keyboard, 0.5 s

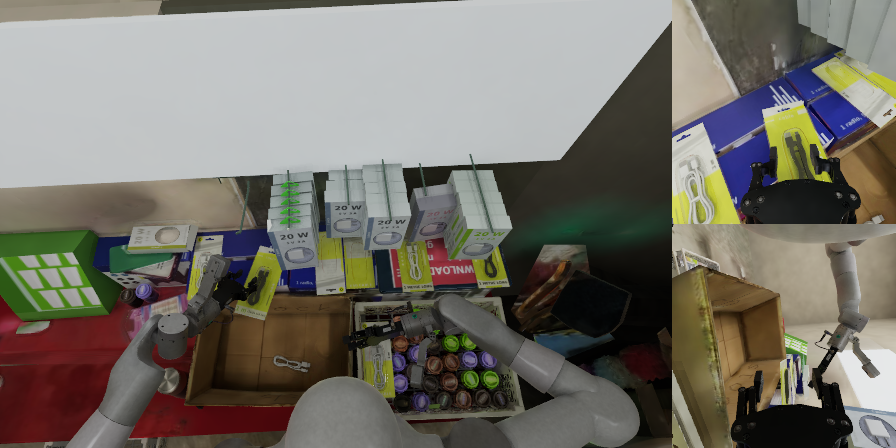R 21 960 190, -96 19 -23, -20 -98 5, 60. L -265 937 355, 38 57 73, 89 0 -46, 41. Camera 1237, -2 87 49, 100 2 0

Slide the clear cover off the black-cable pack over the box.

L> d13 f19 w11 k1 q7 z28
